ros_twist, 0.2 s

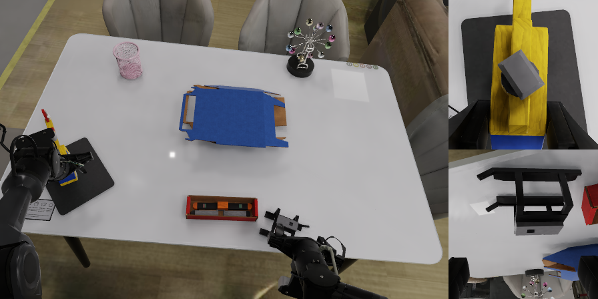R 197 -186 123, 65 -13 -75, 25 97 5, 85. L 341 408 89, 37 22 -90, 50 -87 0, 40. Camera 6 47 814, 51 -6 -86, 3 -100 9

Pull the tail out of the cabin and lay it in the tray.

right_twist: {linear: {x: -0.003, y: 0.005, z: 0.000}, angular: {x: 0.05, y: -0.01, z: 0.02}}
right_gripper: {position: 0.085}
left_twist: {linear: {x: 0.000, y: 0.000, z: 0.003}, angular: {x: 0.00, y: 0.00, z: 0.00}}
left_gripper: {position: 0.000}
